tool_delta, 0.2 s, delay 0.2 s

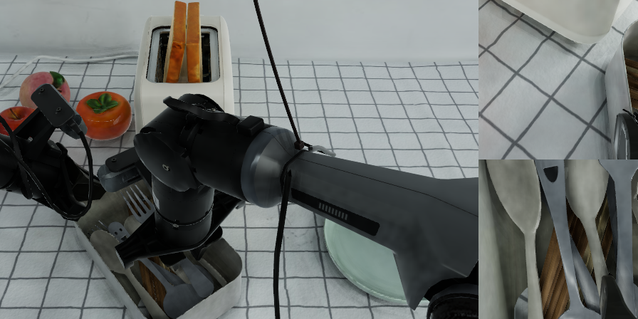R -55 480 353, -7 98 21, 83 -6 56, 20. L -173 464 438, 53 74 41, 62 -1 -78, 2. Camera 520, 2 68 73, 100 -2 0

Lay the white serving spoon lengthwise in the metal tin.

R487553437501515495508 L500500500500500500498
